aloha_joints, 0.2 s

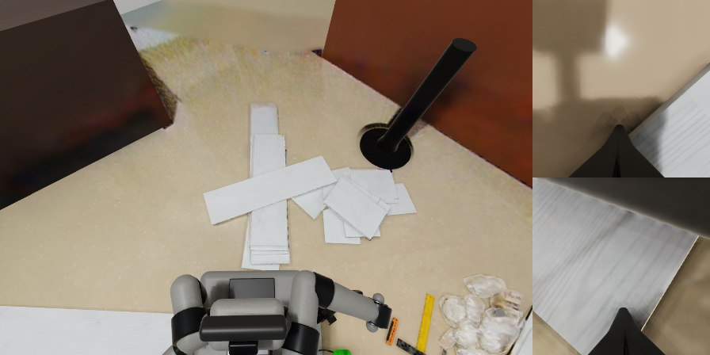R joints 9 76 -51 -79 -27 -53 -36, -26 -295 19, -51 57 -65, 83 51 -21, 0. L joints 17 -4 126 -83 35 76 9, -188 435 15, 0 22 -98, 71 68 15, 0. Camera 34 -36 1331, 49 -3 -87, -2 -100 2
[0.305, -0.068, 2.199, -1.440, 0.610, 1.319, 0.154, 0.00, 0.157, 1.333, -0.885, -1.373, -0.477, -0.920, -0.631, 0.00]

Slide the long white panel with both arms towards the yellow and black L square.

[0.270, -0.090, 2.207, -1.459, 0.607, 1.320, 0.173, 0.00, 0.156, 1.316, -0.855, -1.332, -0.409, -0.949, -0.607, 0.00]
